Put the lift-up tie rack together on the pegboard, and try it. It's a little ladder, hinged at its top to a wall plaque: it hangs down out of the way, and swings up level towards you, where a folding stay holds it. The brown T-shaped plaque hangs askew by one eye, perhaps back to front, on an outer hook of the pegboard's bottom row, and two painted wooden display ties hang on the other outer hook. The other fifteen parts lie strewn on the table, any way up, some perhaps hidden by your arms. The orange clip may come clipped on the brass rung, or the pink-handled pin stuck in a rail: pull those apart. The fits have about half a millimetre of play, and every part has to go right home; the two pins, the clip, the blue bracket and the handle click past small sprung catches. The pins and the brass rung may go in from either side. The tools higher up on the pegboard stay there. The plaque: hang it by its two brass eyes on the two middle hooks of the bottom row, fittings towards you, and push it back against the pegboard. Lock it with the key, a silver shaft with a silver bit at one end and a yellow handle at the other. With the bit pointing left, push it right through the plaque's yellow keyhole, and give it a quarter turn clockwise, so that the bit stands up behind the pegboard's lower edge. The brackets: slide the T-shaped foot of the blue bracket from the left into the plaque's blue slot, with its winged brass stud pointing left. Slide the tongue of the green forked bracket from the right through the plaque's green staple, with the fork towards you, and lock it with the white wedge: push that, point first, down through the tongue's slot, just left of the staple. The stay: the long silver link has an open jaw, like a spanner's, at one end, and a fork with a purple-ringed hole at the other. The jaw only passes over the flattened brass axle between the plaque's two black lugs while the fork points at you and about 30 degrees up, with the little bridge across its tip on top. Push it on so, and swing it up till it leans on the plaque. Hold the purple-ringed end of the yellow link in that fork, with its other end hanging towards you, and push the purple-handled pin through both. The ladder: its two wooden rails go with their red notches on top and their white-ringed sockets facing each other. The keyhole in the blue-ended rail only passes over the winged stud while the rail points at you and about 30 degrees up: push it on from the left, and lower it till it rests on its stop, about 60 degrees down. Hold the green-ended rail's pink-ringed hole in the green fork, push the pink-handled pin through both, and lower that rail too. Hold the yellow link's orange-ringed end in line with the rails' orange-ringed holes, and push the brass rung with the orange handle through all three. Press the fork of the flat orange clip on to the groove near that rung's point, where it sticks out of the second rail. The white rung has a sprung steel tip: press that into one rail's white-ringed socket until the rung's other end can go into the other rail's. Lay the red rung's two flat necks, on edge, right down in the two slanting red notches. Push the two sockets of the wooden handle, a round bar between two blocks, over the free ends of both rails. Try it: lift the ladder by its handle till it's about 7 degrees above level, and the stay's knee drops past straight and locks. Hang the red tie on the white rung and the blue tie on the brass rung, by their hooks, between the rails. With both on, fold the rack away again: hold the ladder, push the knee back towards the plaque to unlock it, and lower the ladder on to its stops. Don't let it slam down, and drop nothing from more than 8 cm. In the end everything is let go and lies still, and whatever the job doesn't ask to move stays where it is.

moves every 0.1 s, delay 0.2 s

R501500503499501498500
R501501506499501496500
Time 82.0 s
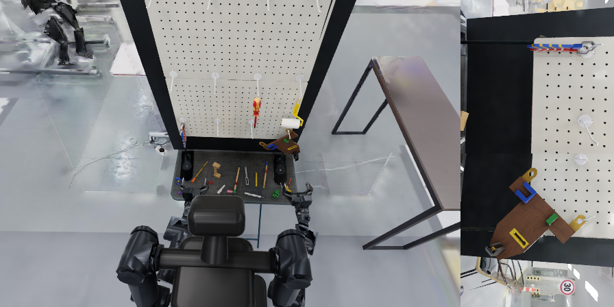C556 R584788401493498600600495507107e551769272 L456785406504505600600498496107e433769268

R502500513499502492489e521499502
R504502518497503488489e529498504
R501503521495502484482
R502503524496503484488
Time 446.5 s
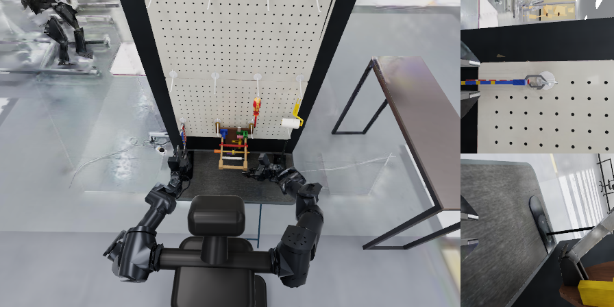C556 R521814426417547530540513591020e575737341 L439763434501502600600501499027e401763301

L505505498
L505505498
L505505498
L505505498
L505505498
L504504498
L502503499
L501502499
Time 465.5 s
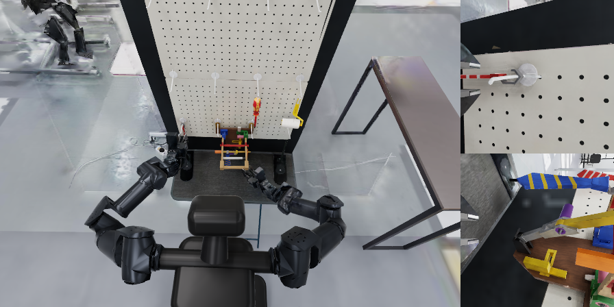C556 R520797423443525578577484562020e596735327 L440753444506528596600500494023e386742323

hold
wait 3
L499502504
L500504507
L501507511499501500500
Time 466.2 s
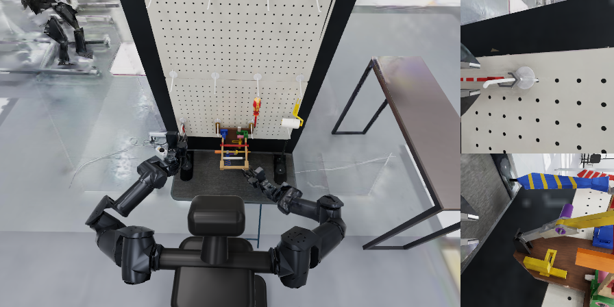C556 R520797423443525578577484562020e596735327 L439753445505528596600500495023e387742324

L502508513498501500500
L500507512
L501505508
L501504506
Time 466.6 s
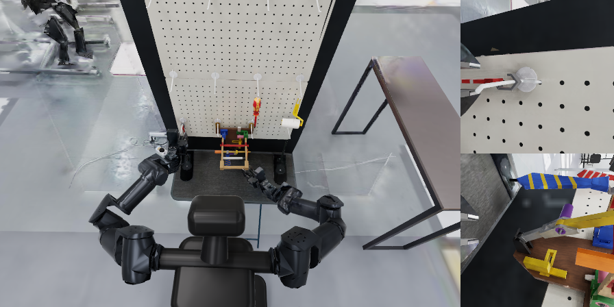C556 R520797423443525578577484562020e596735327 L439755450505529595600500494023e389743327

L502503506499500499500
L502503507
L502503507
L501503504
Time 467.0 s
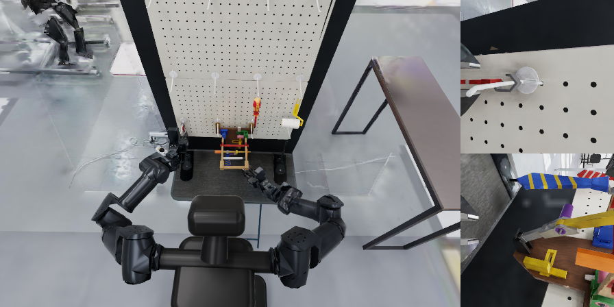C556 R520797423443525578577484562020e596735327 L439757452505530595600500495023e391743328

L501502503
L501501504
L501501503
L501500501
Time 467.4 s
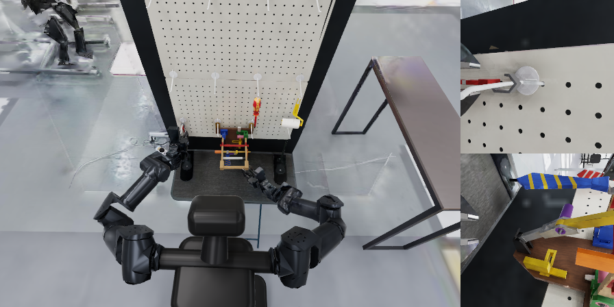C556 R520797423443525578577484562020e596735327 L439758454505531595600500495023e392743329

L502500500500501500477
L502500500500501500477
L501500500500500500487
L499502499
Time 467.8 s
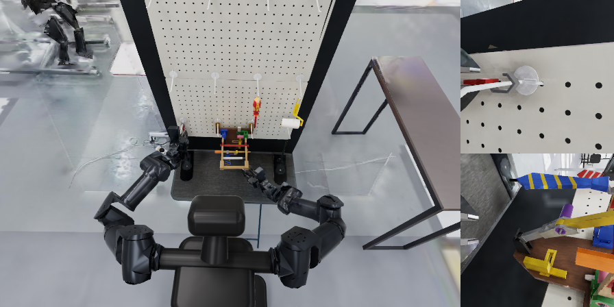C556 R520797423443525578577484562020e596735327 L440757455506530595600499494005e392743330

L499502499
hold
hold
hold
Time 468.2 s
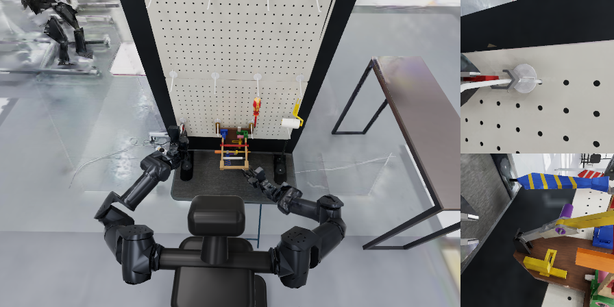C556 R520797423443525578577484562020e596735327 L440757455505530595600499494005e392743330

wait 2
L500500500
L500499500
L500495500
L501492500
L502489501
L504486502
L508488502
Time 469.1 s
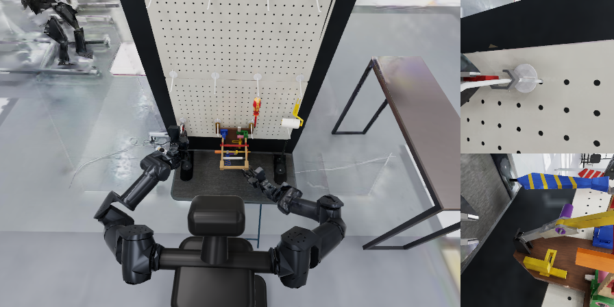C556 R520797423443525578577484562020e596735327 L440757454505531595600500495005e392742330

L511491501
L513494496
L513496491
L511500482
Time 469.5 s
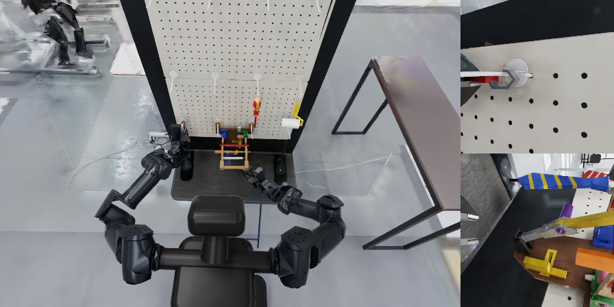C556 R520797423443525578577484562020e596735327 L442754454504531595600500495005e392742331

L508503475
L508506472500504500496
L511509472500507500496
L516516474500511500496
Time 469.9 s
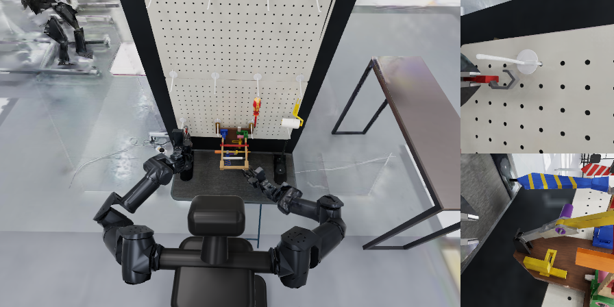C556 R520797423443525578577484562020e596735327 L446755445506531595600500493005e390744326

L521521477499513500496
L516518483499510500496
L517517484499511500496
L520519483499514500496
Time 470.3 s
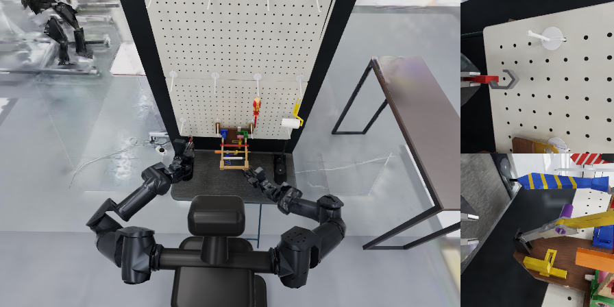C556 R520797423443525578577484562020e596735327 L452763436521532593598500478005e386744320

L518519484499512500496
L518519484499511500496e499504492
L520522482498513500496
L517520485498512499496
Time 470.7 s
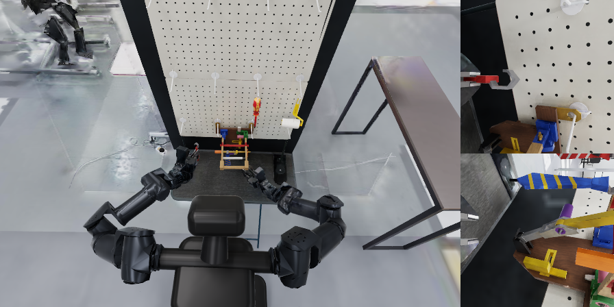C556 R520797423443525578577484562020e596735327 L460770429537533587592500461005e384744317

L518519485499513500496
L521520483499515500496
L515514488499511500496
L513508491500511499496
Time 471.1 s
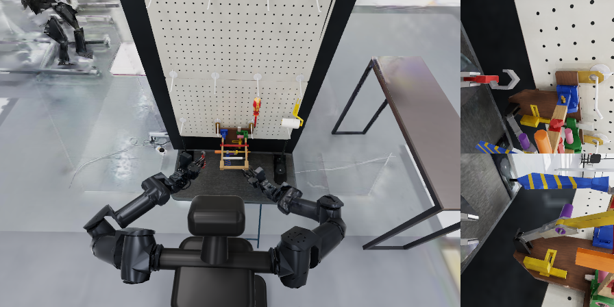C556 R520797423443525578577484562020e596735327 L469778422554535577582499443005e383745316

L518504491501516499496
L520502492501518499496
L520498494502518498496
L520496495502518498496
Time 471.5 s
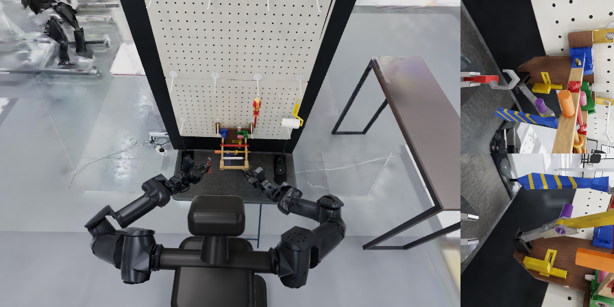C556 R520797423443525578577484562020e596735327 L475782417569534563568498427005e384744317

L520498495502518498496
L520496496503518498496
L521497495502517498496
L521497495502517498496
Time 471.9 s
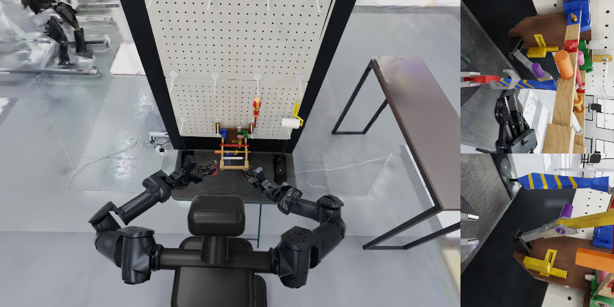C556 R520797423443525578577484562020e596735327 L484782413585531543545498411005e388744322

L521497494502518498496
L520497495502518499496
L519496496502517499496
L512496499501510499496
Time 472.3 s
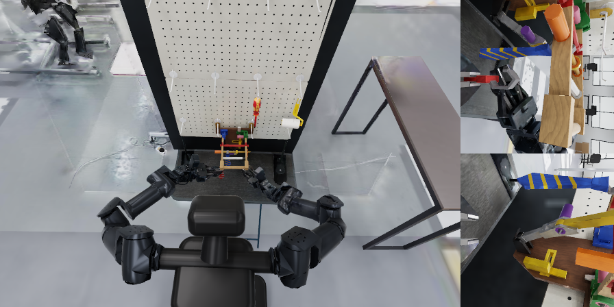C556 R520797423443525578577484562020e596735327 L492782409594528519521499402005e394745328

L510495500501508499496e514503509
L510494497501510499496e515502509
L511491499501508498496
L506488502502504499496
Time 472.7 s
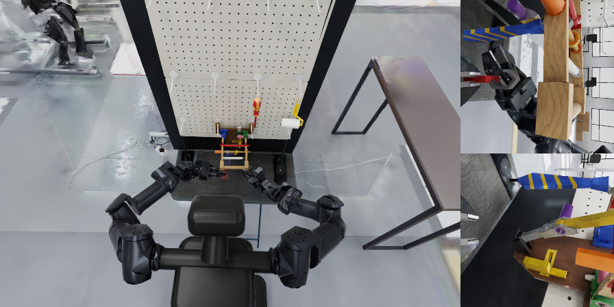C556 R520797423443525578577484562020e596735327 L497782407596527504505499400005e399746333

L505486501501503499496
L503487500
L502489500
L501492500
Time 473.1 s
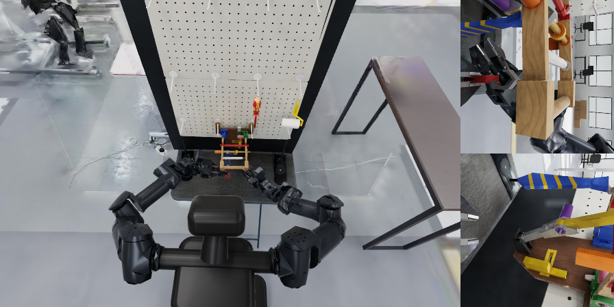C556 R520797423443525578577484562020e596735327 L498778407597526500501499400005e401745335

L500494502
L500496502
L501496502
L501496502
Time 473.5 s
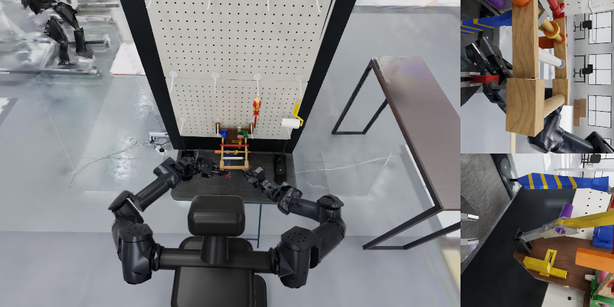C556 R520797423443525578577484562020e596735327 L498777407597526500500500400005e401745335

L500496501
L500496501
L501497501
L501497502
L501497502
L501497501
L501496501
L501496501
L501493501
L501490502
L500487503502500499496
L500485504
L500483503
L500481502
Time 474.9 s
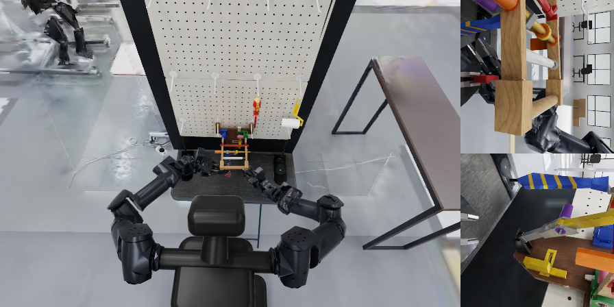C556 R520797423443525578577484562020e596735327 L498774408597525500500500400005e400744335

L500481501
L500481501
L500486503
L500491504
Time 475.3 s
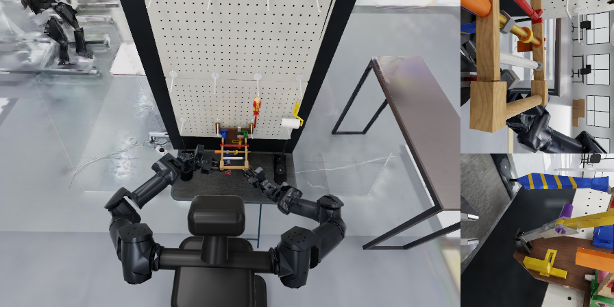C556 R520797423443525578577484562020e596735327 L498767408597525500500500400005e398742336

L500496506
L500497509
L501498510
L501498509
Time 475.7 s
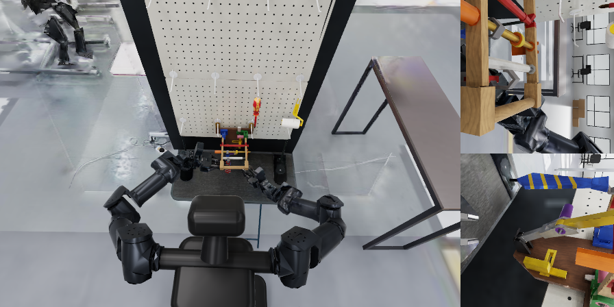C556 R520797423443525578577484562020e596735327 L498766410597525501500500400005e399741337

L501498506
L501500504
L501503504
L501502503
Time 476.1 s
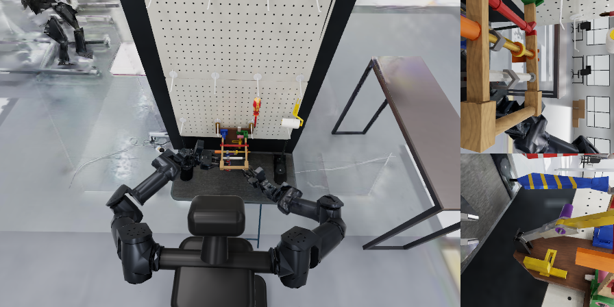C556 R520797423443525578577484562020e596735327 L498766412597525501501501400005e401741339

L501502501
L501502500
L501502499
hold
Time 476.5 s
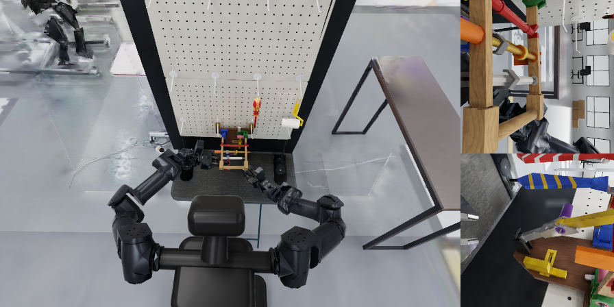C556 R520797423443525578577484562020e596735327 L498767413597525501501501400005e402741339

hold
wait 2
R500498499503501499500 L501500500500501500509
R499497498505501499500 L501501500
R496495496509501498500 L500500501501500500514
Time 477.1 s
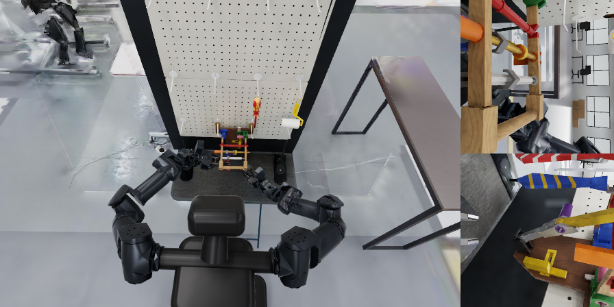C556 R520797424444524579577482561020e595735327 L498768413597525500500501400005e402741339

R496494495513501497500 L500499502501499500509
R495493494516502497494 L498499502500499500511
R495493493517502496494 L496499501500500500505
R494493492517502496492 L487497500
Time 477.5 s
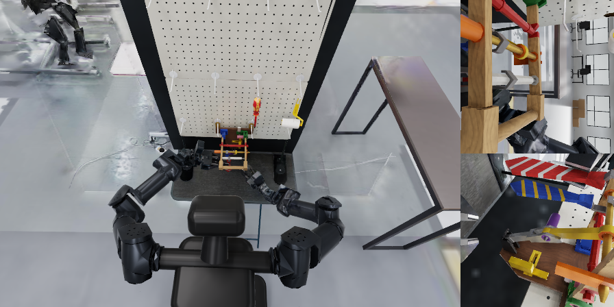C556 R519793422446510583578468554019e594737327 L498768413597525501500502400015e401741339

R495492494517502496495 L480495501
R494492494517502496495 L473494497499499500500
R495491494517502497500 L470493491498500501500
R495492495515502497500e489512497 L470497483495500502500
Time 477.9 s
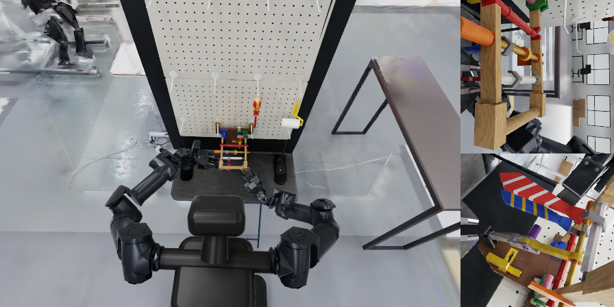C556 R516788419448491585576450541011e590741327 L492766413597525500500501400018e397740337

R496493496514502497500e490510497 L473498477493500502500
R498494497511502498500 L478500476494501502500
R497495498510502498500 L478500476494501502500
R497493499510502498500 L478500473492501502500
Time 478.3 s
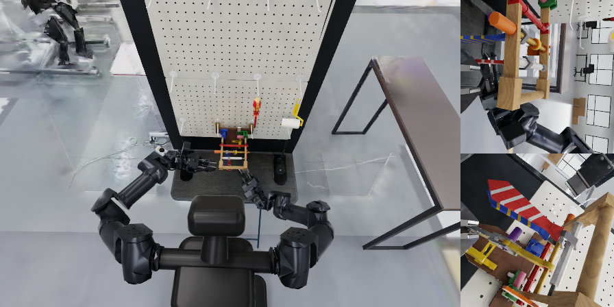C556 R514785417449476583575440529008e585745327 L481766404596528498500493400018e387737331

R496494499510501498500 L476501471492501502500
R498496500507501498500 L485500482495501502500
R496495505504501499492 L485500482495500502500
R494492509505501499492 L482498475494501502500
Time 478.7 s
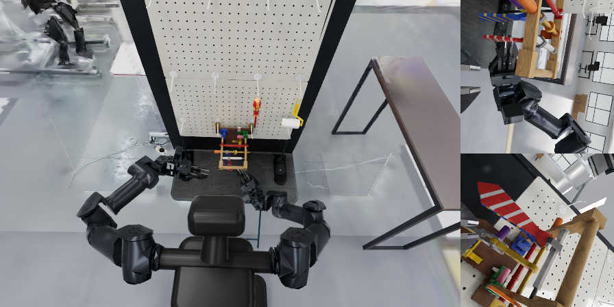C556 R512783416450467580573435519008e582746328 L472766395595530493499483402018e379733324

R492489511505501499500 L478501474494500503500
R490489516503501500500 L488495477498500503500
R488488521 L495491481503500503500
R490490518 L509483491510499502500e493494490
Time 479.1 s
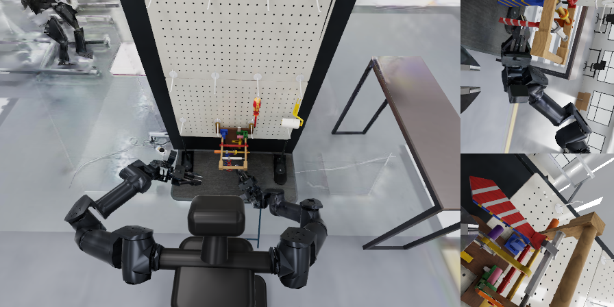C556 R510780420450463579573433515000e579746331 L466766385594532491499476403018e373728318

R494492512 L520479499516498502500
R498496506 L526476501518499502500
R499497503 L526476502518499502500
R500499502 L526474504519499502500
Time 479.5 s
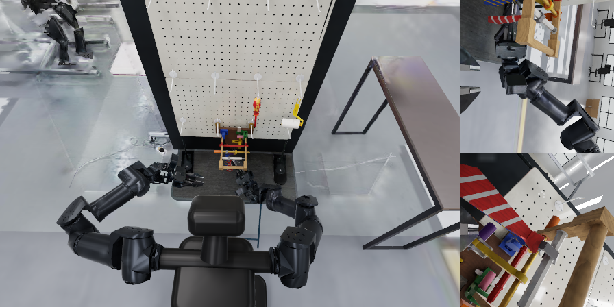C556 R507778425450463579573433515000e575746333 L471760383593536499502492400018e370726315

L527473504519499502500
R501499501 L527474504519499502500
R501498501 L527474504519499502500
R501498501 L528483509517500503506
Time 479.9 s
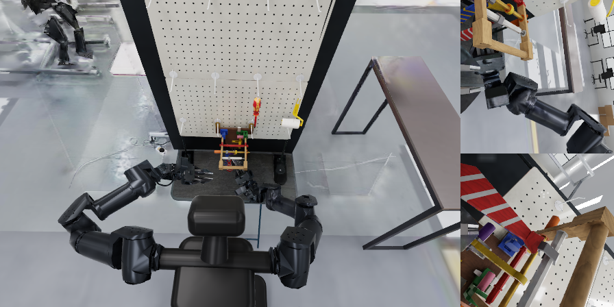C556 R506777425450463579573433515000e575746333 L483749386591538513504523403018e372727318

R501499501 L527491513514501504506
R501499502 L517496509508501502500
R501499502 L510501511504500501509
R501499501 L509506515504500502509
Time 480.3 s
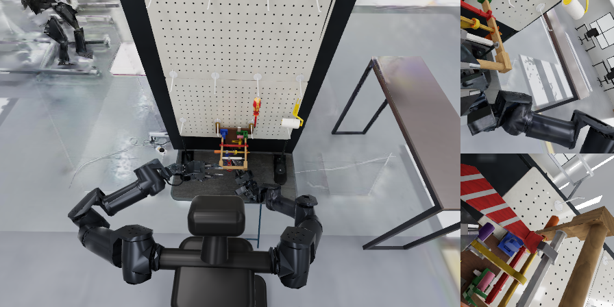C556 R506777425450463578573433515000e575746333 L493745389590539520502542409023e377730324

R501498501 L510506513503501503506
R501498501 L508505511502501502500
R501498501 L506504510502500502500
R501499502 L504503506
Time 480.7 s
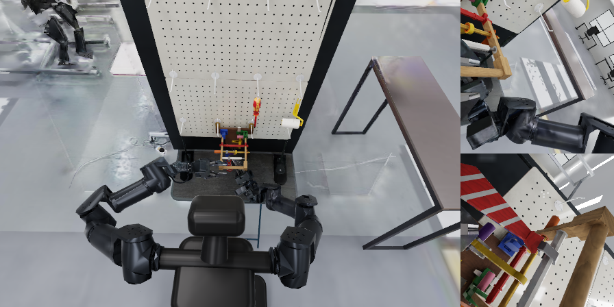C556 R506777425450463578573433515000e575746333 L496748394589541521500545411031e380732328

R501499502 L503501505502500501500
R501499501 L503502507
L504502506
R500498501 L503503506501500501500
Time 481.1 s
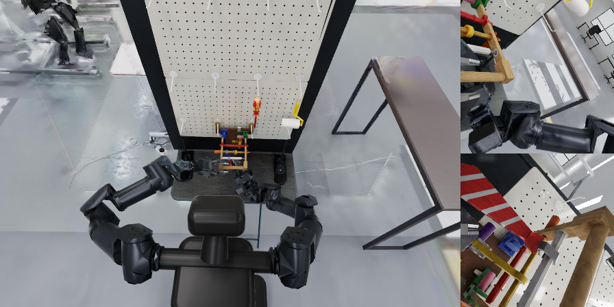C556 R506777425450463579573433515000e575746333 L497749396588542522499547412031e382733329

R501499501 L502502505
R501499501 L502500503
R501499502 L501499502
R501499502
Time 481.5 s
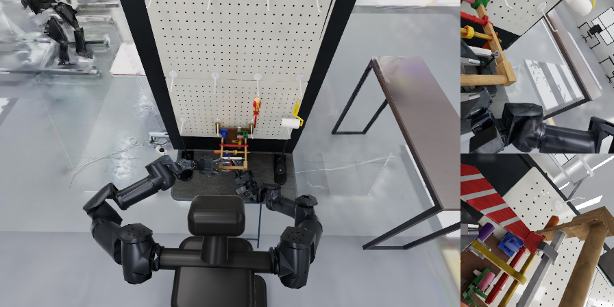C556 R506777425450463578573433515000e575746333 L499750398588542522499548412031e384733331

R501499501
R500498501
R500498501
R501498501
R501499501
